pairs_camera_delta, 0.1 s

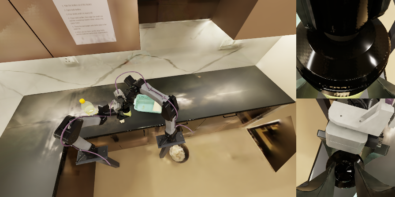R -180 56 859, -70 66 27, -48 -72 51, 25. L -170 120 952, 97 -8 25, 21 78 -58, 61. Camera 971, 0 -57 -82

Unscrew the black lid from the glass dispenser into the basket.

R: position x=+0 y=-10 z=-7 rotation rx=-0.5 ry=-4.8 rz=-3.7 grip=-25 | L: position x=-1 y=-2 z=-1 rotation rx=+0.2 ry=-0.4 rz=-0.6 grip=-41
